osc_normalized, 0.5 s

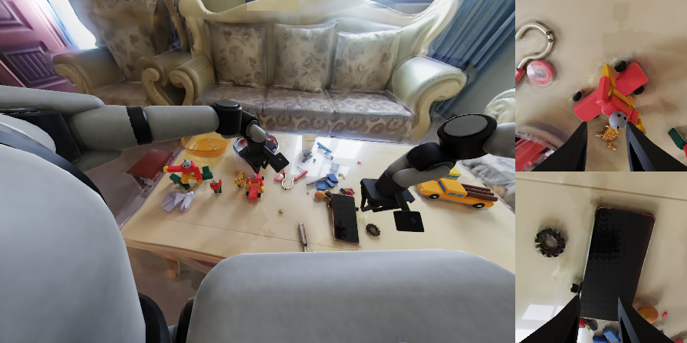R 310 -267 128, 0 1 -100, 7 100 1, 29. L 462 44 145, 5 -10 -99, -65 75 -10, 30. Base. Camera 65 61 538, 70 -2 -72, -2 -100 0

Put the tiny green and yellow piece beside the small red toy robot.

[0.000, 0.000, 0.000, 0.000, 0.000, 0.000, 0.34, -0.411, -0.331, -0.311, 0.116, 0.093, 0.684, 0.32, 0.000, 0.000, 0.000]
